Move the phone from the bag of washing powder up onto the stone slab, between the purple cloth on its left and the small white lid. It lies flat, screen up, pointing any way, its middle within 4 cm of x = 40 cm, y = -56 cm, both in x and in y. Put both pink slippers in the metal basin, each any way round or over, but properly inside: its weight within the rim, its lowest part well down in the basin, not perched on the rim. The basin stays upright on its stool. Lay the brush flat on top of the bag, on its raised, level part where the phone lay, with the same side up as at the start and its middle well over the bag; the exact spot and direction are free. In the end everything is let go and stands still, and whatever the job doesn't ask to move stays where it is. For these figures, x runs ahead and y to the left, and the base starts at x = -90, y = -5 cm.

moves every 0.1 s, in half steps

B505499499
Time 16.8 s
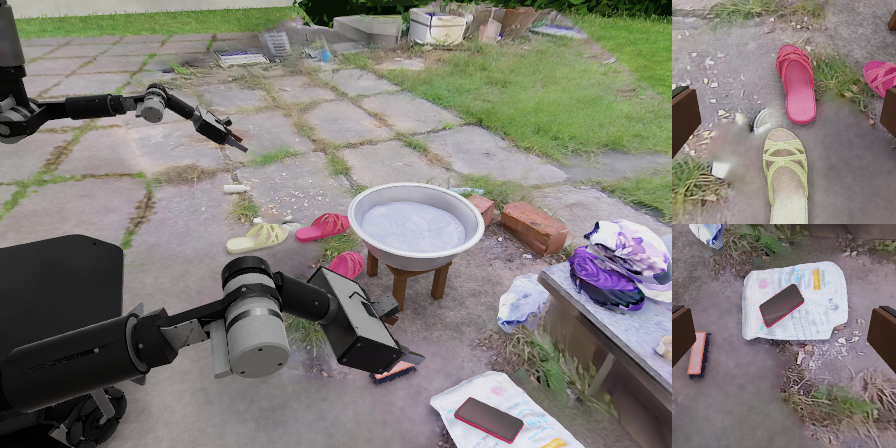C534 R529626355569567527536500407074e401589298 L424636566569566530539502408074e292592516 E500548

B510498500
B515498500
B518497500
B520496500
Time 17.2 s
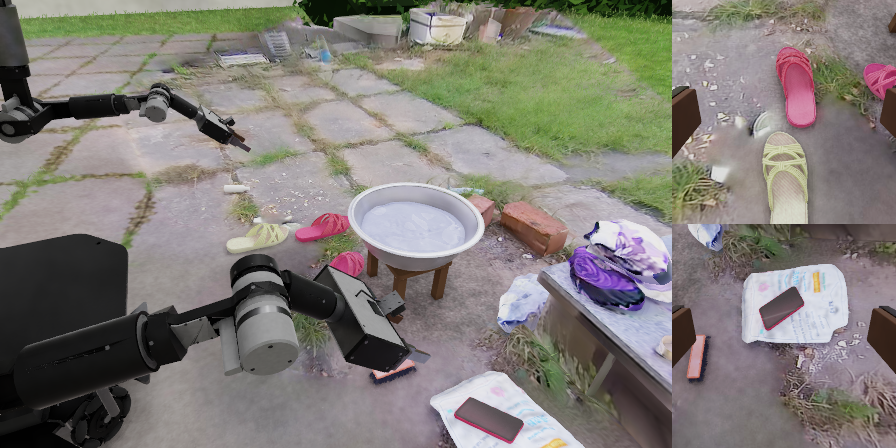C534 R532626356569567527536500407074e404589299 L426636566569566530539502408074e294592517 E500548

B520496500
B520496500
B520496500
B520496500
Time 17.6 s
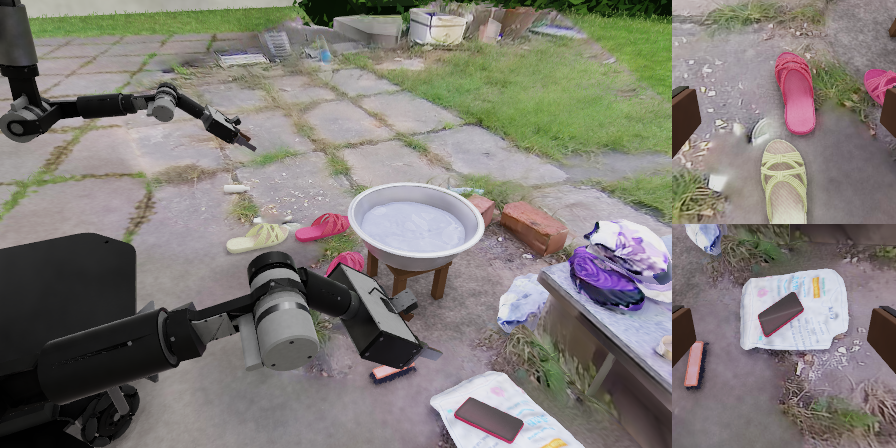C534 R536626357569567527536500407074e409589300 L431636568569566530539502408074e299592518 E500548

B520496500
B520496500
B520496500
B520496500
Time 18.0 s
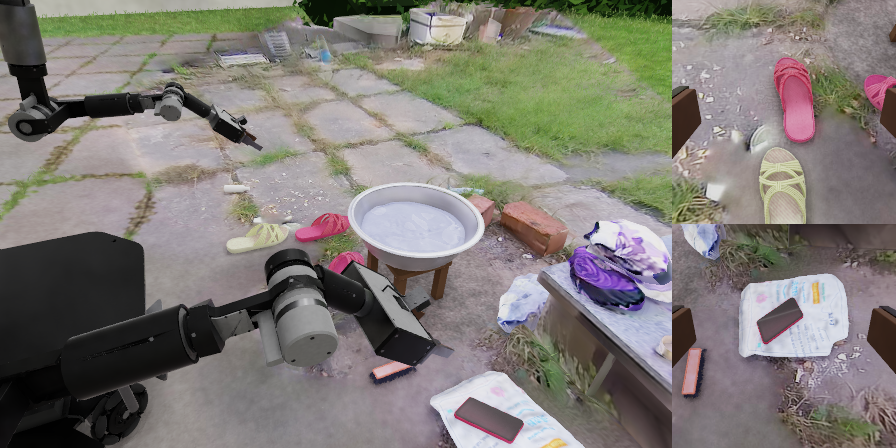C534 R541626358569567527536500407074e413589301 L436636569569566530539502408074e304592519 E500548

B520495500
B520495500
B520495500
B520496500
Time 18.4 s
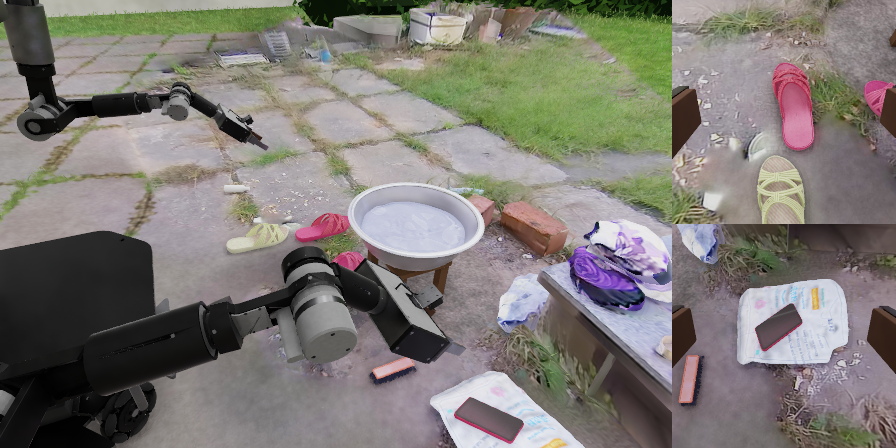C534 R546626359569567527536500407074e418589302 L440636570569566530539502408074e309592520 E500548

B521496500
B521496500
B521496500
B520496500
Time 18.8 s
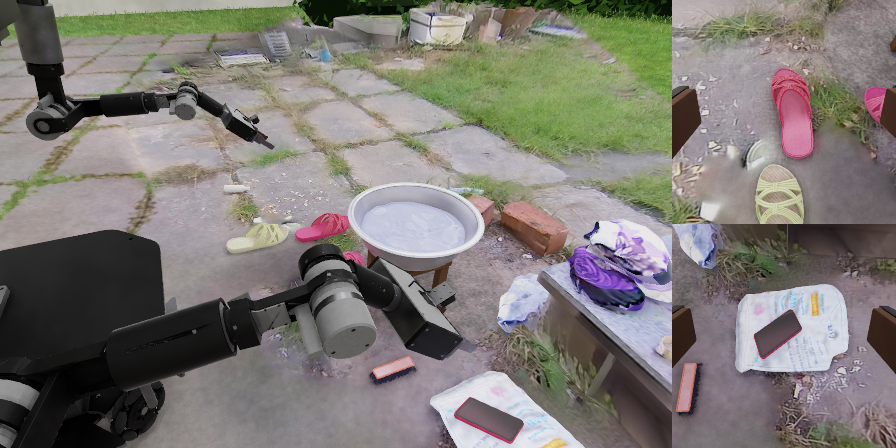C534 R550626360569567527536500407074e423589304 L445636571569566530539502408074e313592522 E500548

B520496500
B520496500
B520496500
B520495500
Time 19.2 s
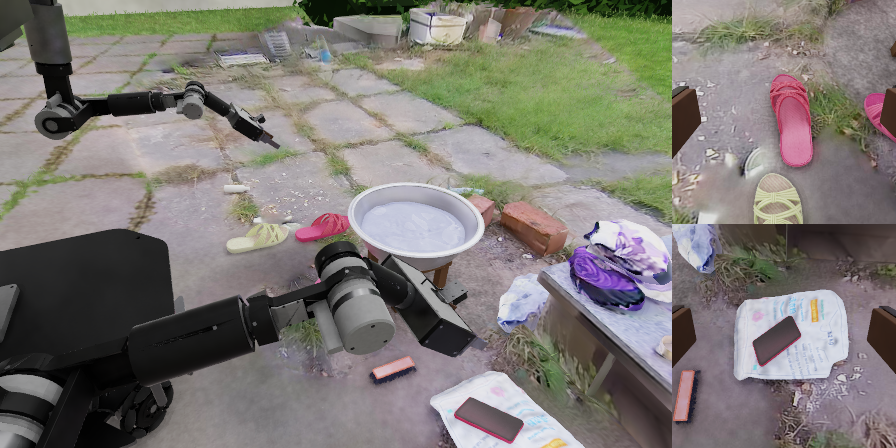C534 R555626362569567527536500407074e427589305 L450636572569566530539502408074e318592523 E500548

B520495500
B520495500
B520496500
B520496500
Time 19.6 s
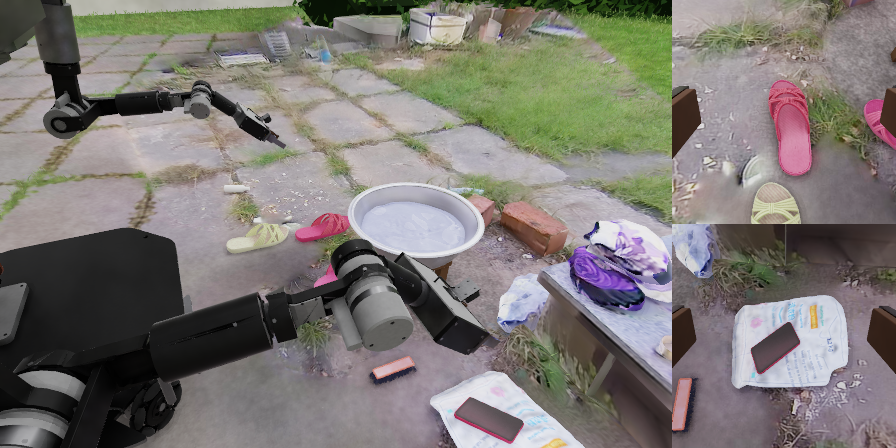C534 R560626363569567527536500407074e432589306 L455636573569566530539502408074e323592524 E500548

B520496500
B520496500
B520496500
B521496500
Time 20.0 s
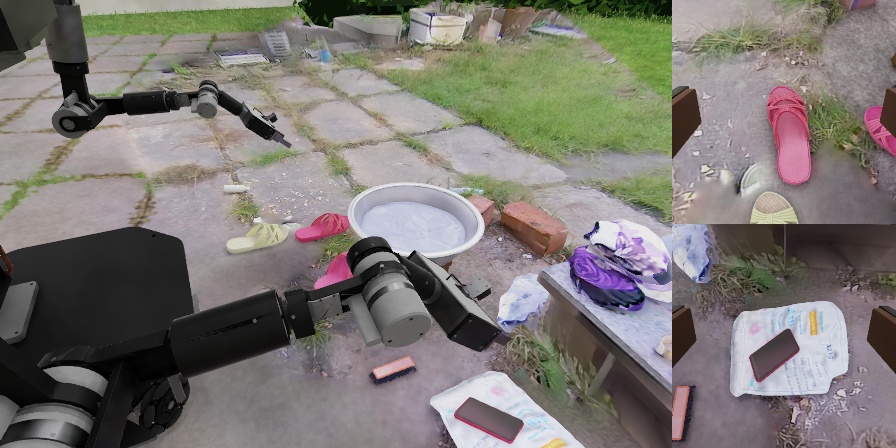C534 R564626364569567527536500407074e437589307 L459636575569566530539502408074e327592525 E500548

B521496500
B521496500
B520495500
B520495500
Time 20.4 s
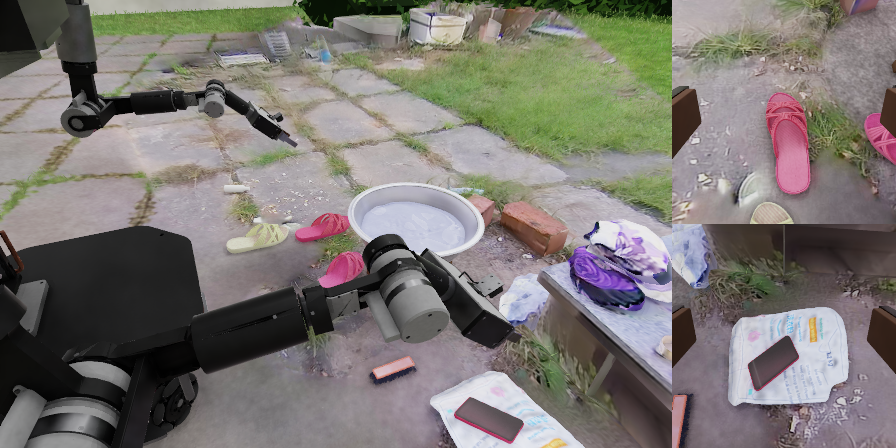C534 R569626365569567527536500407074e442589308 L464636576569566530539502408074e332592526 E500548

B520495500
B520496500
B520496500
B520496500
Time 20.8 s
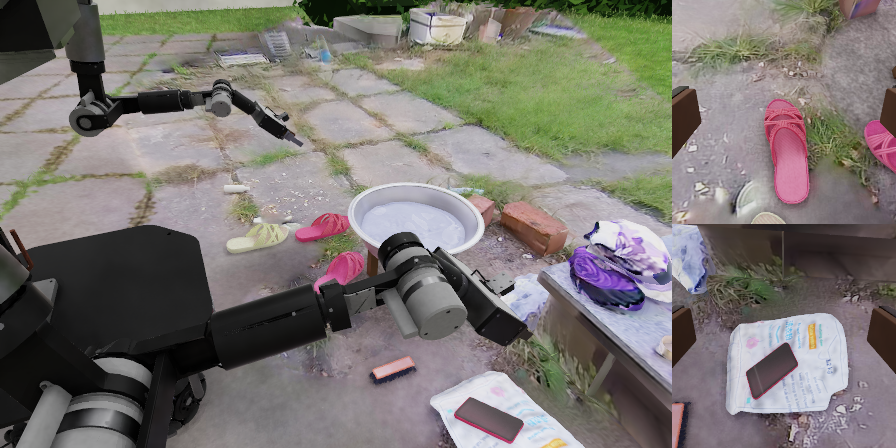C534 R574626366569567527536500407074e446589309 L469636577569566530539502408074e337592527 E500548

B520496500
B520496500
B520496500
B520496500
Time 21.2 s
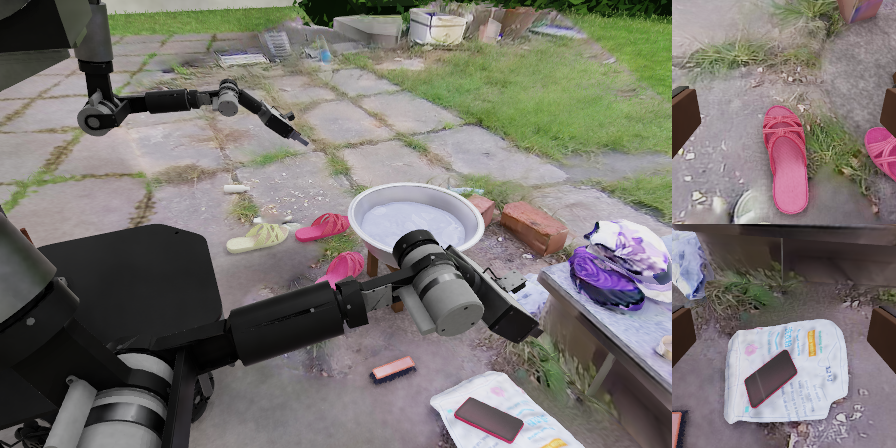C534 R579626367569567527536500407074e451589310 L473636578569566530539502408074e341592529 E500548

B520496500
B521495500
B521495500
B521495500
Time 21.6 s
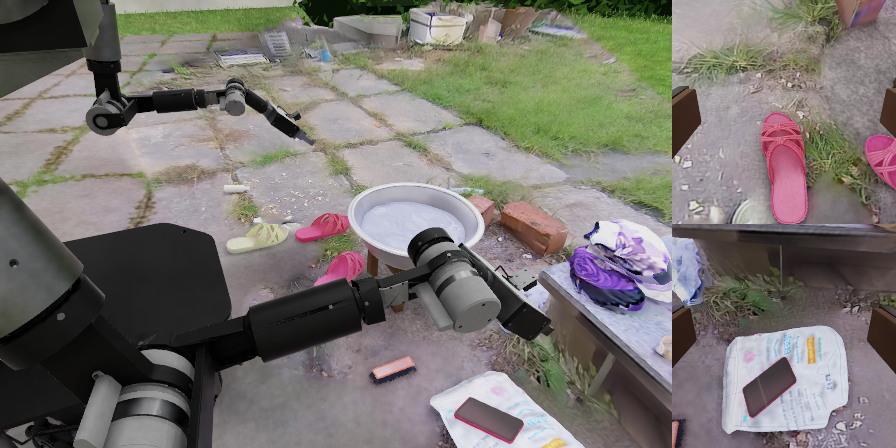C534 R583626369569567527536500407074e456589312 L478636579569566530539502408074e346592530 E500548

B520496500
B520496500
B520496500
B520496500
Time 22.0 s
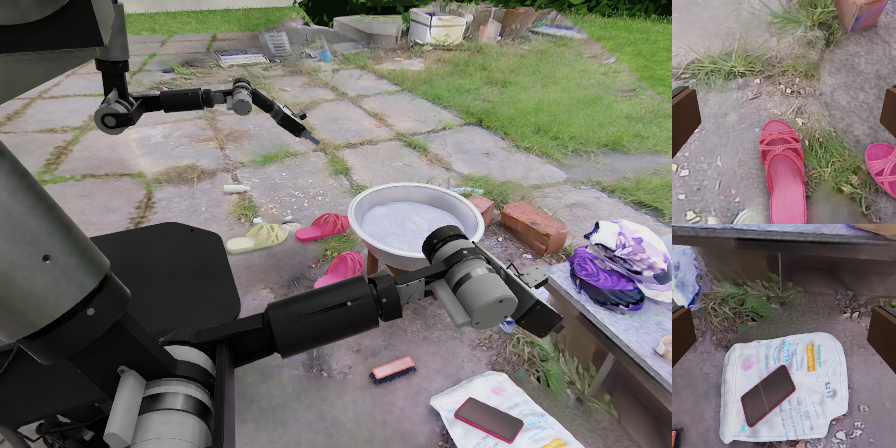C534 R588626370569567527536500407074e460589313 L483636580569566530539502408074e351592531 E500548

B520496500
B520496500
B520496500
B520496500
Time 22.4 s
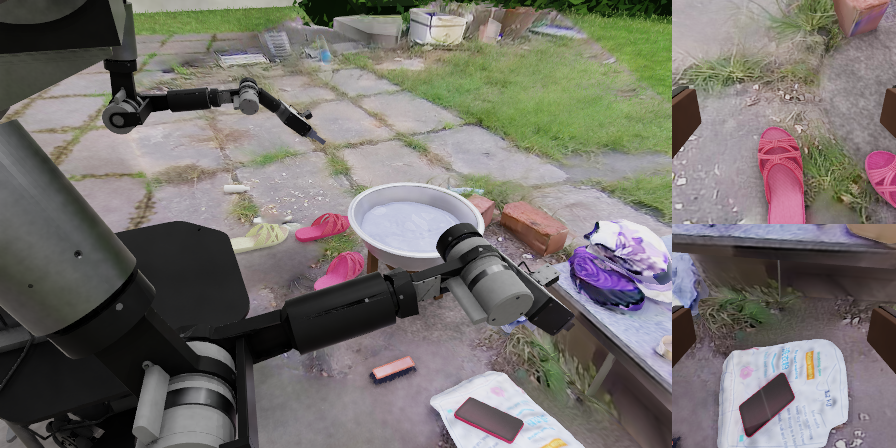C534 R593626371569567527536500407074e465589314 L488636582569566530539502408074e356592532 E500548

B520495500
B520495500
B520495500
B521496500
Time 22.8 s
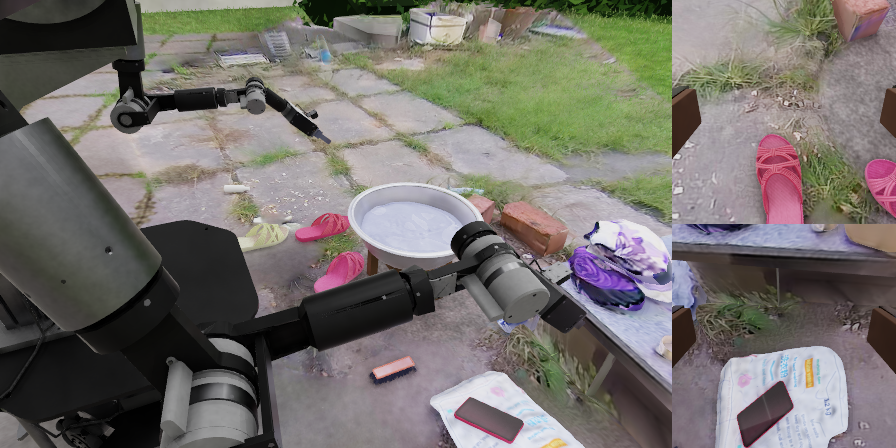C534 R597626372569567527536500407074e470589315 L492636583569566530539502408074e360592533 E500548

B521496500
B521496500
B520496500
B520496500
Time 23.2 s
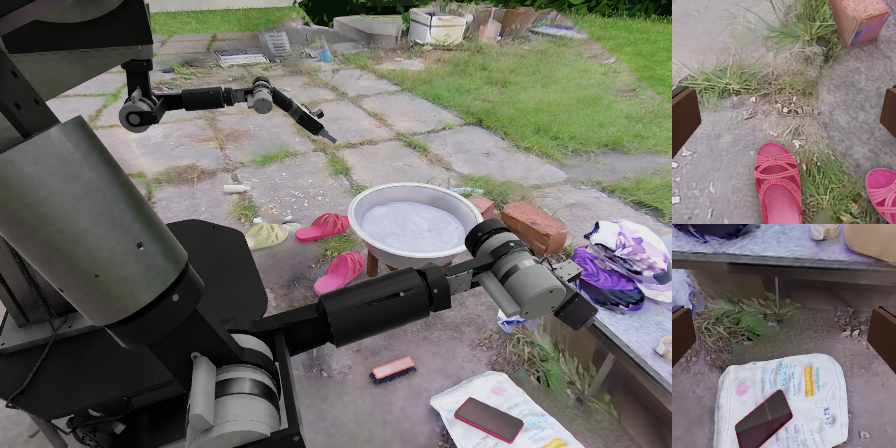C534 R602626373569567527536500407074e475589316 L497636584569566530539502408074e365592534 E500548

B520496500
B520496500
B520496500
B520495500
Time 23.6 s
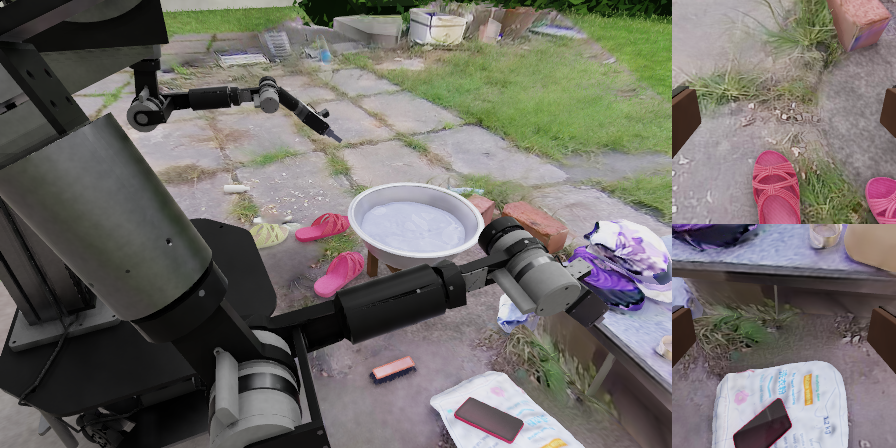C534 R607626374569567527536500407074e479589318 L502636585569566530539502408074e370592536 E500548

B520495500
B520495500
B520496500
B520496500
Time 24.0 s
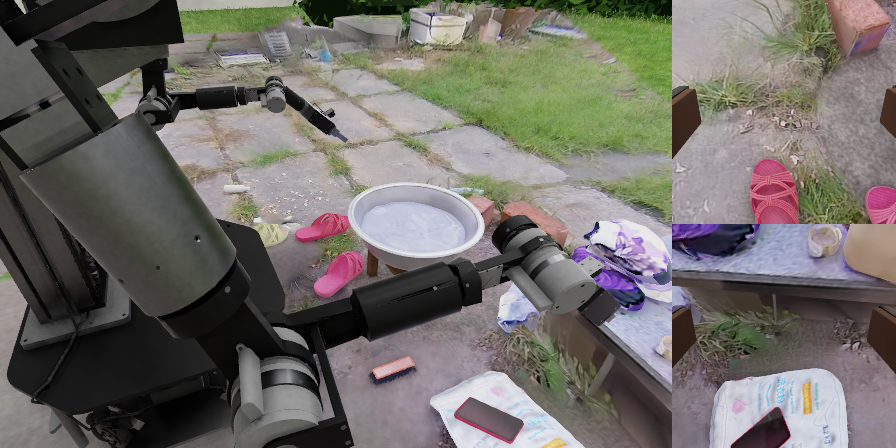C534 R612626375569567527536500407074e484589319 L506636586569566530539502408074e375592537 E500548

B520496500
B520496500
B520496500
B521496500
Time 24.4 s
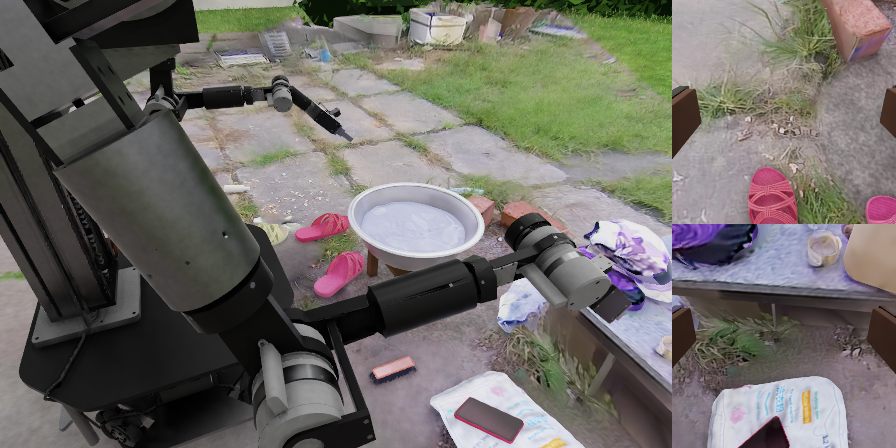C534 R616626377569567527536500407074e489589320 L511636587569566530539502408074e379592538 E500548

B521496500
B521496500
B520495500
B520495500
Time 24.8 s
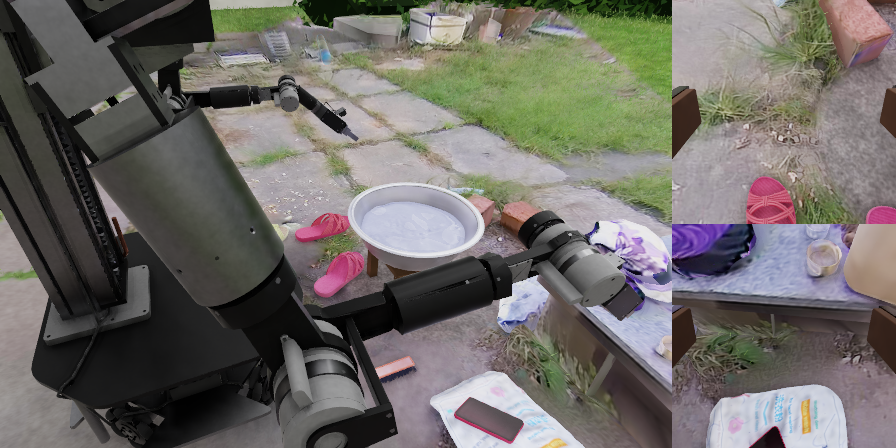C534 R621626378569567527536500407074e493589321 L516636589569566530539502408074e384592539 E500548

B520495500
B520496500
B515497500
B510497500
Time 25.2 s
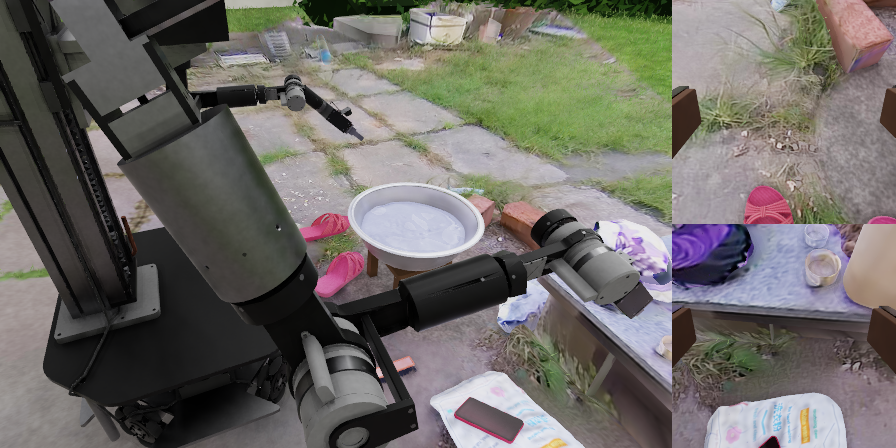C534 R625626379569567527536500407074e498589322 L520636590569566530539502408074e388592540 E500548

B506498500
hold
hold
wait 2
R500514500e500514500 L500514500e500514500
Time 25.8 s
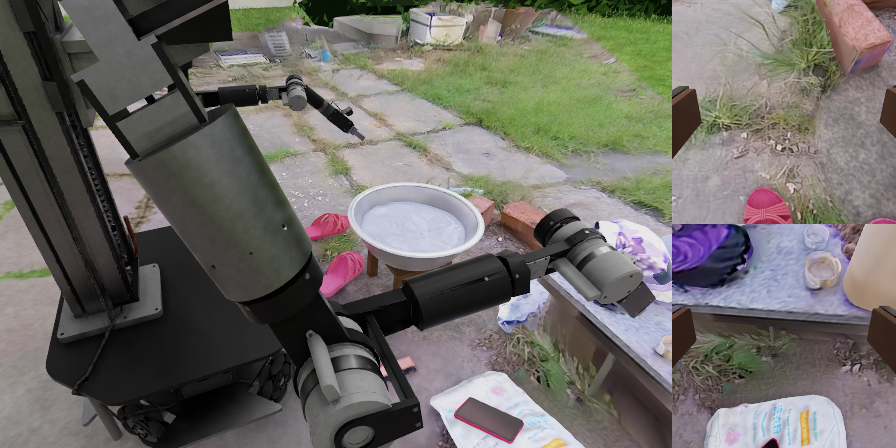C534 R626626379569567527536500407074e499590322 L521637590569566530539502408074e389593540 E500548

R500528500e500528500 L500528500e500528500
R500536500e500536500 L500536500e500536500
R500536500e500536500 L500536500e500536500
R500536500e500536500 L500536500e500536500
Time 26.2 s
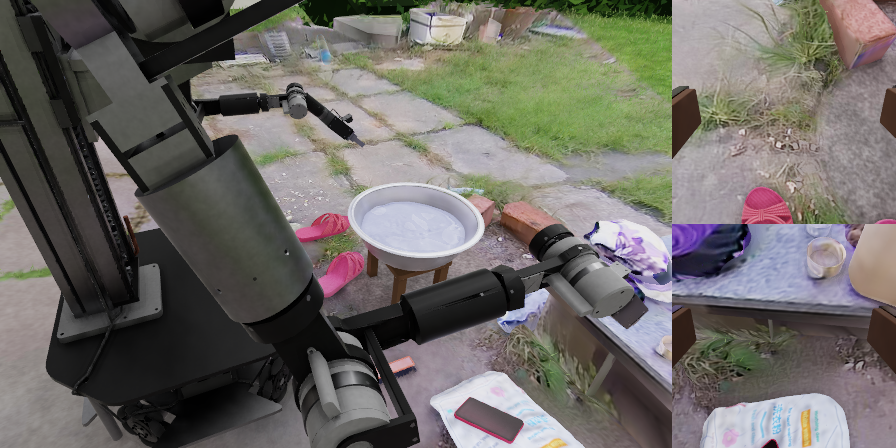C534 R626633379569567527536500407074e499596322 L521643590569566530539502408074e389599540 E500548

R500536500e500536500 L500536500e500536500
R500536500e500536500 L500536500e500536500
R500536500e500536500 L500536500e500536500
R500536500e500536500 L500536500e500536500
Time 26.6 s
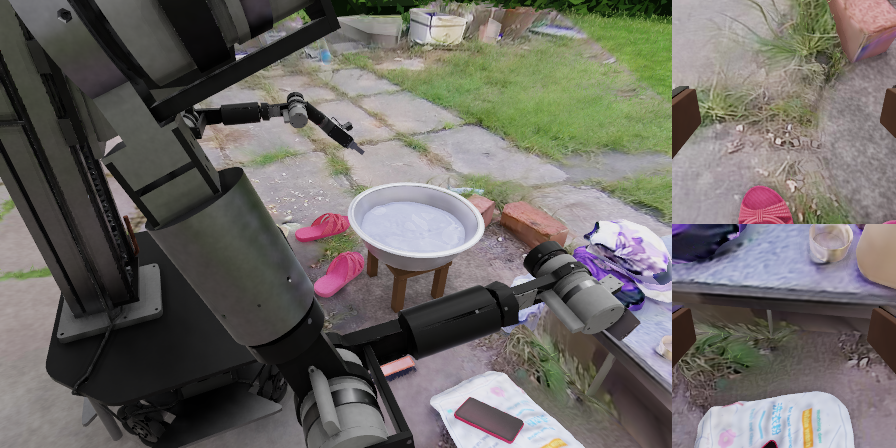C534 R626640379569567527536500407074e499603322 L521650590569566530539502408074e389606540 E500548

R500536500e500536500 L500536500e500536500
R500536500e500536500 L500536500e500536500
R500536500e500536500 L500536500e500536500
R500536500e500536500 L500536500e500534500
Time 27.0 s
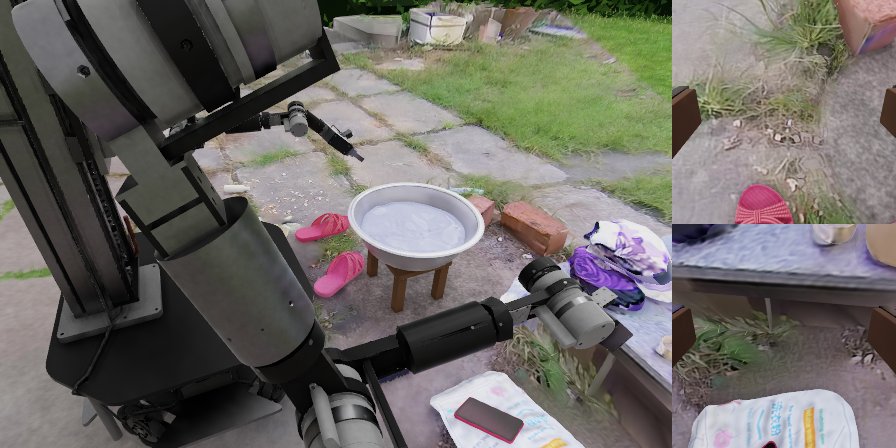C534 R626647379569567527536500407074e499610322 L521657590569566530539502408074e389613540 E500548

R500536500e500534500 L500536500e500534500
R500536500e500536500 L500536500e500536500
R500536500e500536500 L500536500e500536500
R500536500e500536500 L500536500e500536500
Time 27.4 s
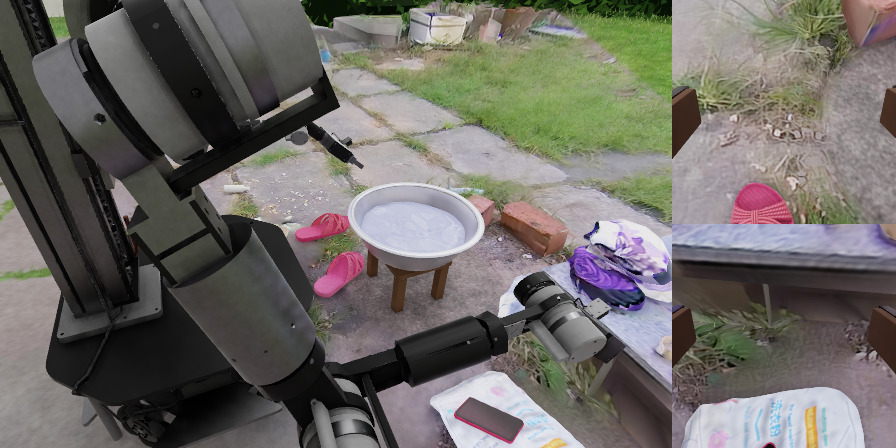C534 R626654379569567527536500407074e499617322 L521664590569566530539502408074e389620540 E500548

R500536500e500536500 L500534500e500536500
R500536500e500536500 L500536500e500536500
R500536500e500536500 L500536500e500536500
R500536500e500536500 L500536500e500536500
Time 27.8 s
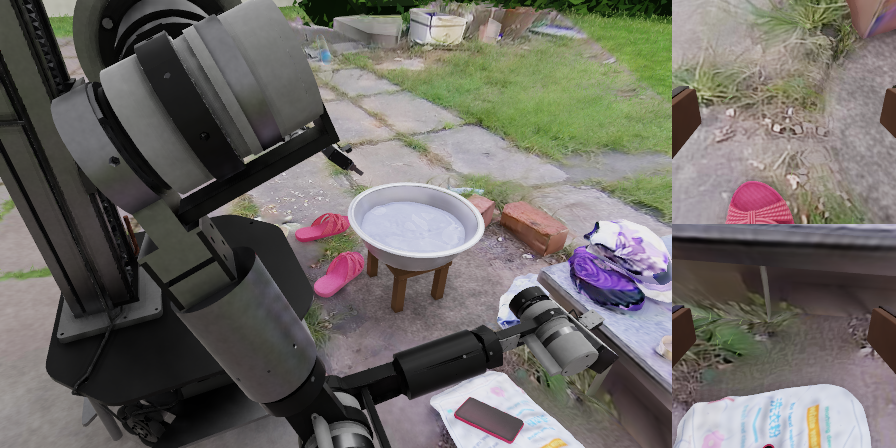C534 R626661379570567527536500407074e499624322 L521671590569566530539502408074e389627540 E500548

R500536500e500536500 L500536500e500536500
R500534500e500536500 L500536500e500536500
R500534500e500536500 L500536500e500536500
R500536500e500536500 L500536500e500536500
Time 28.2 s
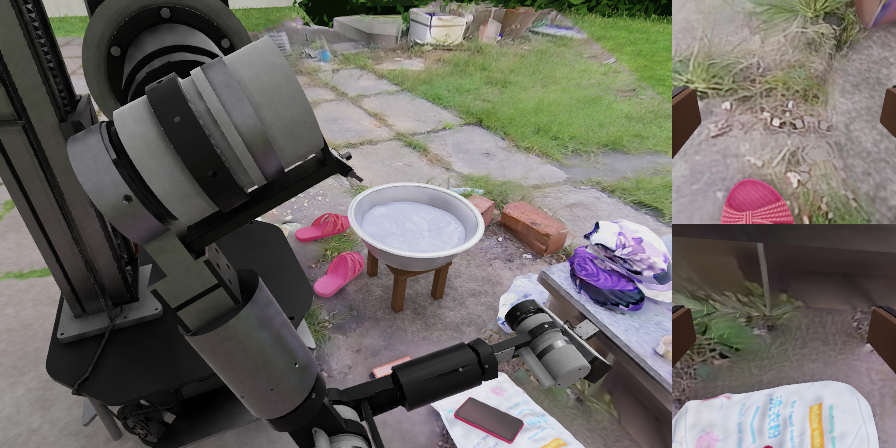C534 R626668379569567527536500407074e499631322 L521678590569566530539502408074e389634540 E500548

R500536500e500536500 L500536500e500536500
R500524500e500522500 L500524500e500522500
R500512500e500510500 L500512500e500510500
R500506500e500506500 L500504500e500506500
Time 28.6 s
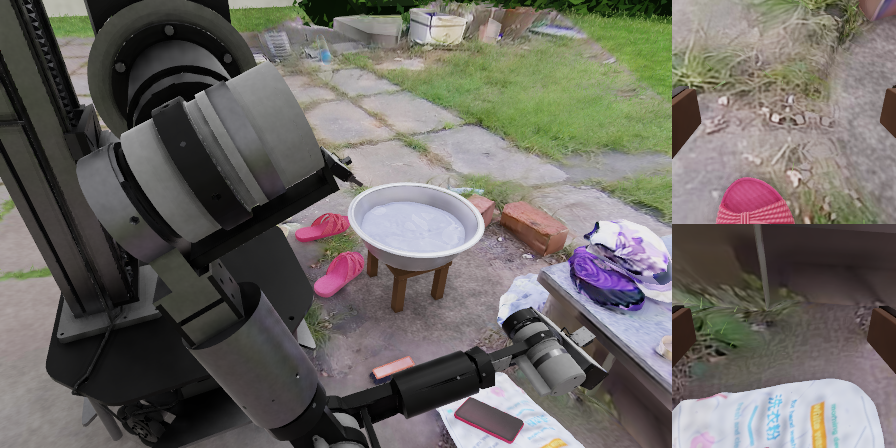C534 R626672379570566527536500407074e499635322 L521682590569566530539502408074e389638540 E500548

R500506500e500508500 L500506500e500508500
R500506500e500510500 L500506500e500510500
R500506500e500512500 L500506500e500512500
R500506500e500510500 L500506500e500510500
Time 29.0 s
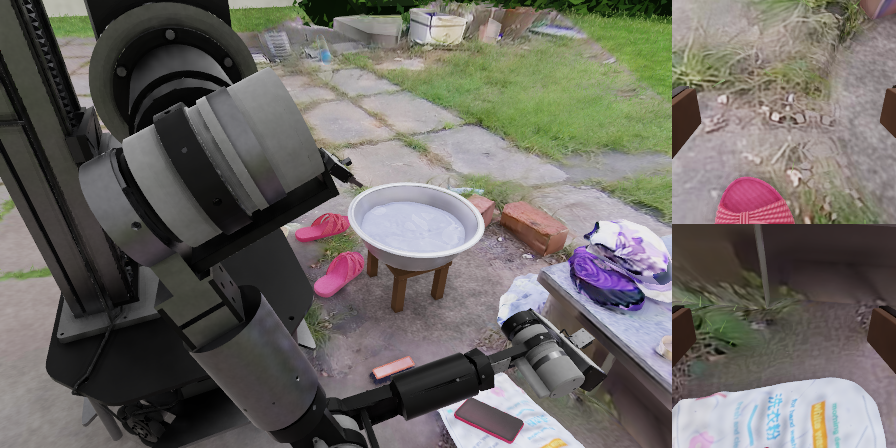C534 R626673379570567527536500407074e499636322 L521683590569566530539502408074e389639540 E500548

R500506500e500506500 L500506500e499506502
R500506500e500508500 L500506500e499508502
R500506500e500510500 L500506500e500510500
R500506500e501512498 L500506500e500512500
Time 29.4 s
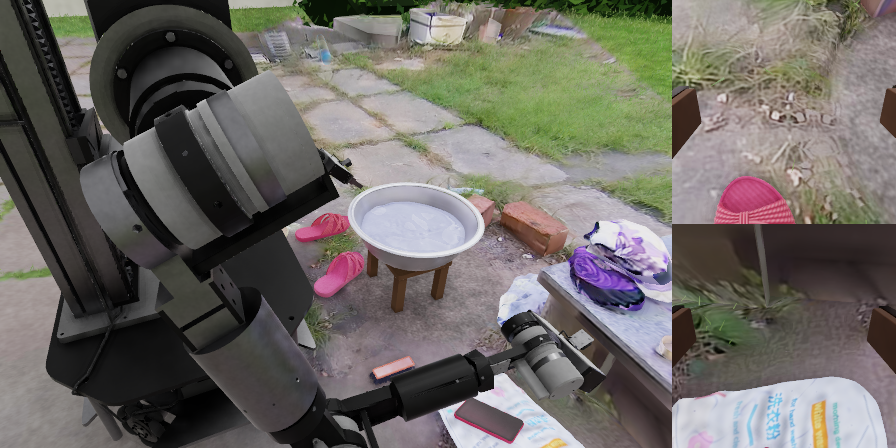C534 R626674379569567527536500407074e498637322 L521684590568566530539502408074e389639540 E500548

R500506500e501510498 L500506500e500510500
R500506500e500508500 L500504500e500508500
R500506500e500510500 L500506500e500510500
R500506500e500512500 L500506500e500512500
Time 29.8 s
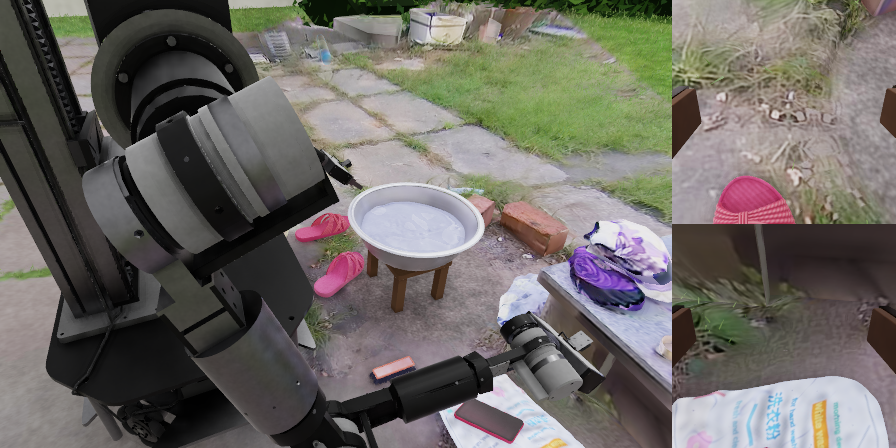C534 R626675379569567527536500407074e498638322 L521685590568566530539502408074e389641540 E500548

R500506500e500508500 L500506500e500508500
R500504500e500506500 L500506500e499506502
R500506500e500508500 L500506500e499508502
R500504500e500508500 Le500508500
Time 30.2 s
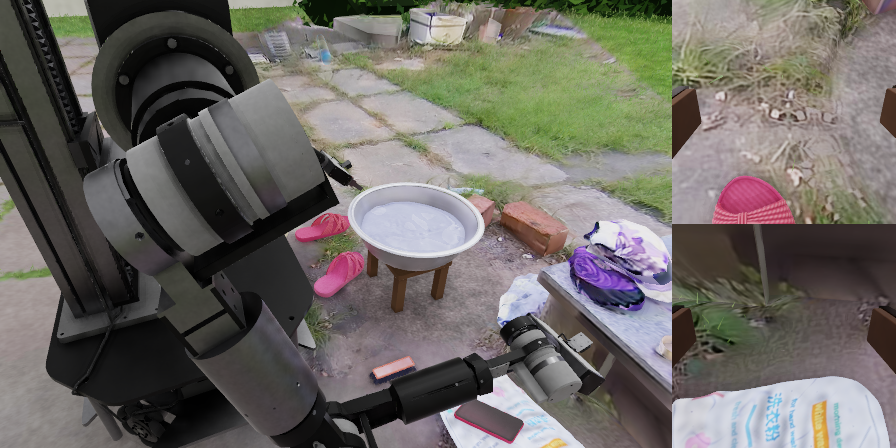C534 R626676379570566527536500407074e498638323 L521686590569566530539502408074e389641540 E500548

Re500508500 Le500508500
Re500508500 Le500508500
Re501508498 Le500508500
Re501508498 Le499508502
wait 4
R480514501500512504500
R463526500501522509500
R434546503502538516500
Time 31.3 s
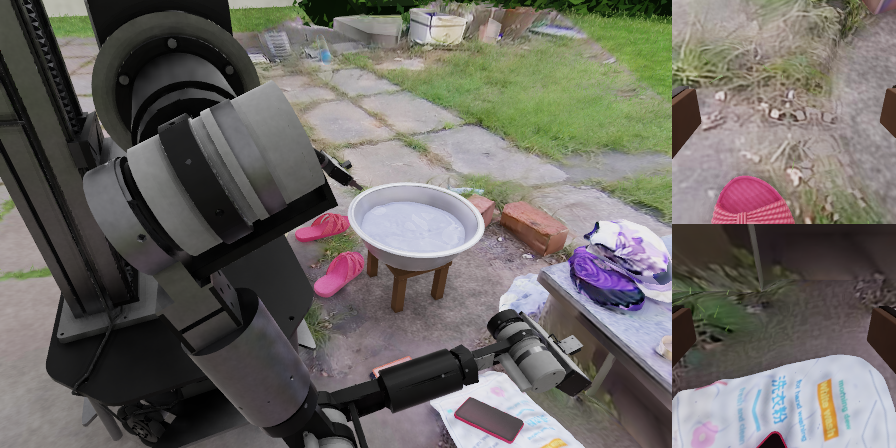C534 R621680378569570518524502403074e493639330 L521686590569566530539502408074e389641540 E500548

R410560504502552522500
R394568511502560527500
R391570513502562527500
R393572519502562527500
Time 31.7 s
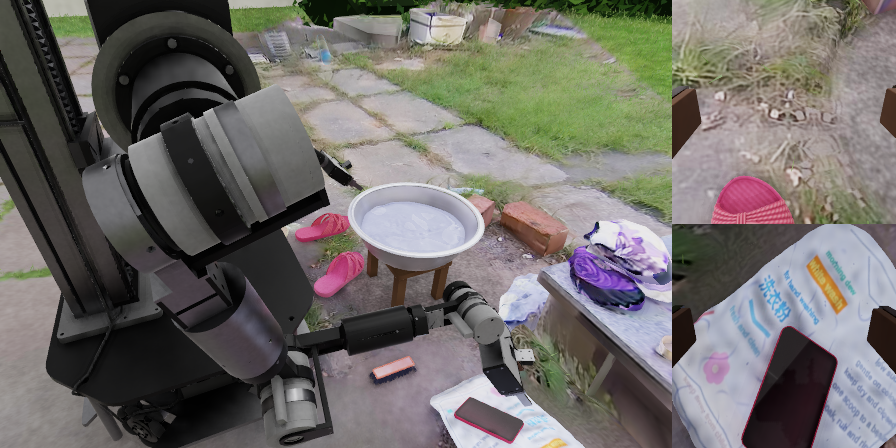C534 R599695379556582489477503403074e479637354 L521686590569566530539502408074e389641540 E500548

R397574518502562527500
R429580516502542516500e505492526
R458586513501520509500e516508483
R481572499498508504500
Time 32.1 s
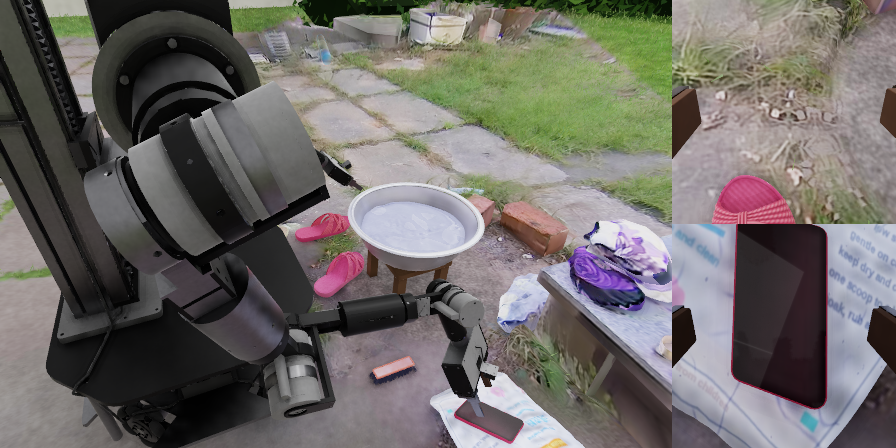C534 R585712382541588477452500412074e479634361 L521686590569566530539502408074e389641540 E500548

R496552500
R500528500
R501506498e507506488
Re505506487
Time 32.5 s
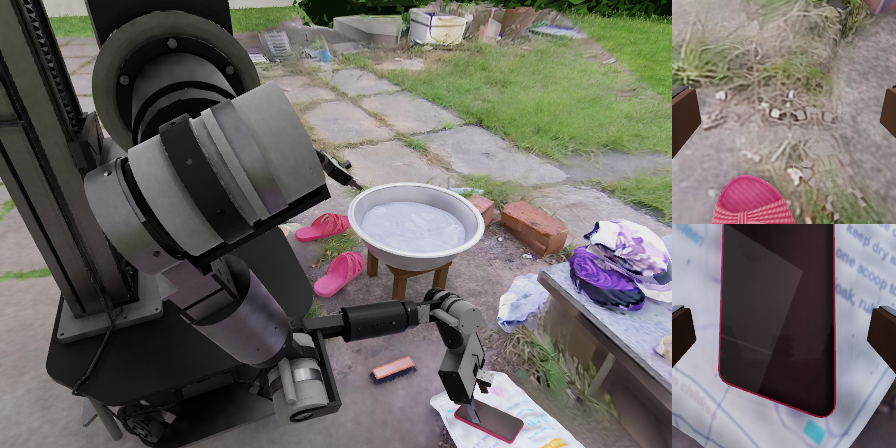C534 R585717382541588477451500413074e481635360 L521686590569566530539502408074e389641540 E500548

hold
hold
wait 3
R504518502
R506534502502502501500
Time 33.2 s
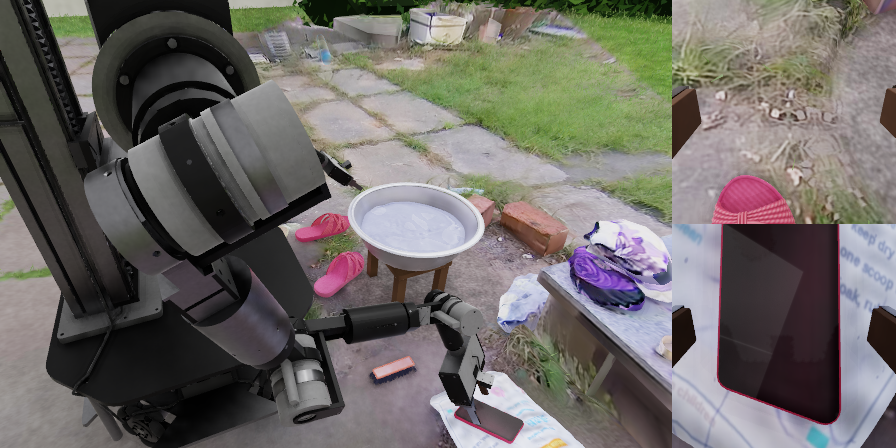C534 R585720382541588477451500413074e482635359 L521686590569566530539502408074e389641540 E500548

R504534502
R500530500
R500526500e517506481
R500522500e517506479
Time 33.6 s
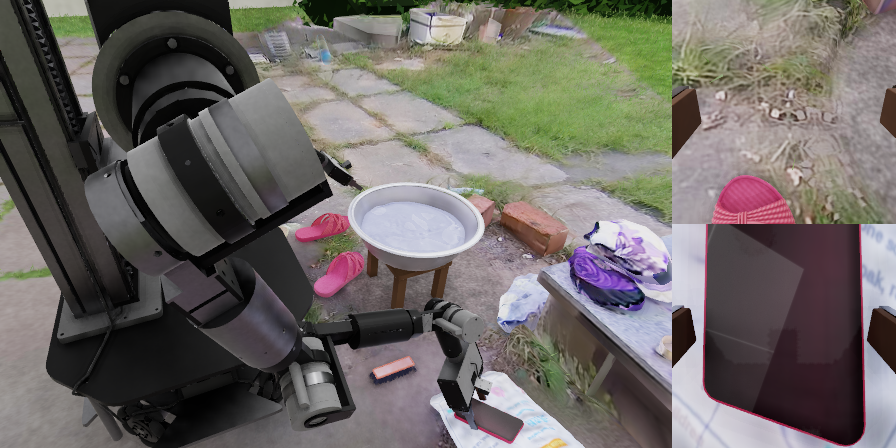C534 R585726382541588477450500413074e485635357 L521686590569566530539502408074e389641540 E500548

R502510496498498499460
R501502498500500500460
R500502500500500500460
R500502500500500500460
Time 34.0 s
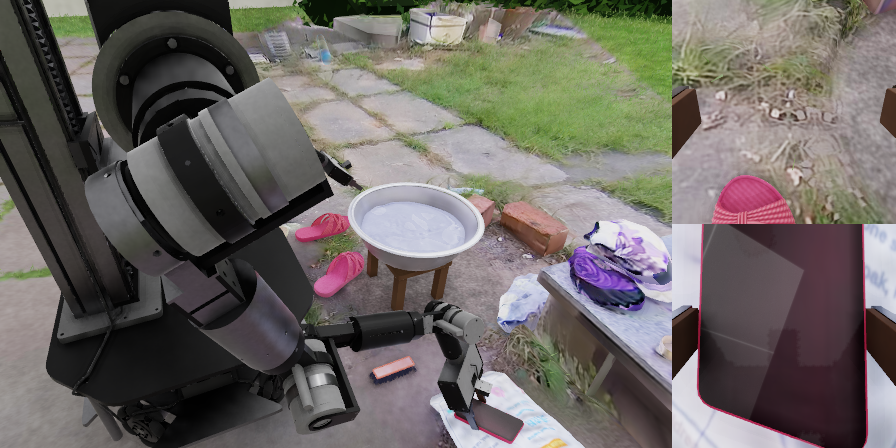C534 R586726382541588477451500413068e486636356 L521686590569566530539502408074e389641540 E500548

R500502500500500500460
R500500500
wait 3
R501480498
R503458499
R526430504499490497490
